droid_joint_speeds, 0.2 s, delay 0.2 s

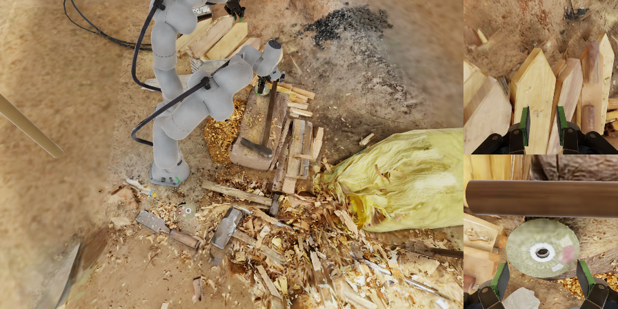R joints 5 35 41 -96 -16 117 62, 493 235 156, -14 4 -99, -21 -98 -1, 88. L joints 20 6 34 -114 -20 131 10, 405 674 282, 29 7 -95, 81 -56 21, 37. Camera 260 -875 1524, 3 45 -89, 100 -7 0

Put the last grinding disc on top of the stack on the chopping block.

[-0.09, -0.23, 0.06, -0.04, 0.15, -0.14, -0.06, 0.00, 0.00, 0.00, 0.00, 0.00, 0.00, 0.00, 0.00, 0.58]
